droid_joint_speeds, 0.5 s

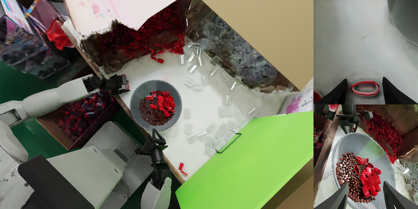R joints 29 -29 10 132 30 5 42, 343 -61 180, 49 78 -40, 74 -13 66, 50. L joints -18 41 -13 -109 21 34 20, 437 222 16, 52 -47 -71, -62 -78 5, 51. Camera 385 -68 1225, 7 8 -99, 68 -74 -1

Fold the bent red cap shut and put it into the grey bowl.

[-0.01, 0.33, -0.21, -0.03, 0.97, 0.26, 0.79, 0.43, 0.00, 0.00, 0.00, 0.00, 0.00, 0.00, 0.00, 0.42]
